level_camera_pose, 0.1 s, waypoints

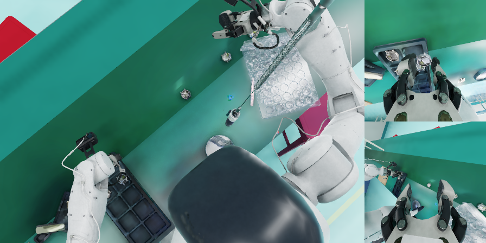R 110 989 460, -84 55 5, 34 46 82, 65. L -254 1265 76, 1 99 17, 84 -10 54, 34. Camera 1335, 0 98 17, 100 0 0
R527747365416555505534546582065 L437816269501599517584490554034

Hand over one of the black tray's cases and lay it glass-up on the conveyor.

R521753360414550491529564571064 L445808277507591541591477535000
